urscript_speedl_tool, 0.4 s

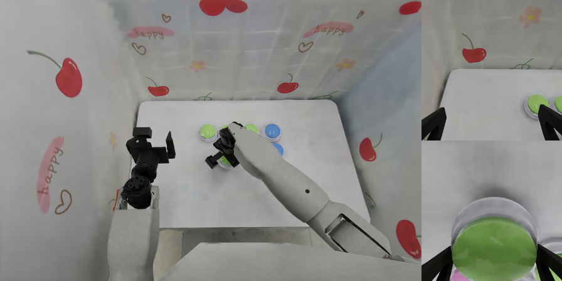R 64 817 285, 1 100 -1, -62 2 79, 79. L -185 606 281, 0 39 92, 100 -1 1, 89. Base. Head 0 66. Camera 901, -1 92 40, 100 1 0

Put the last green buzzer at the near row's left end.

speedl(in_tool([0.103, 0.218, 0.032, -0.07, 0.02, -0.29]), a=5) # right
rq_move(88) # right
speedl(in_tool([0.000, 0.000, 0.000, 0.00, 0.00, 0.00]), a=5) # left
rq_move(3) # left
set_base([0.000, 0.000, 0.000])
set_head([0.00, 0.00])
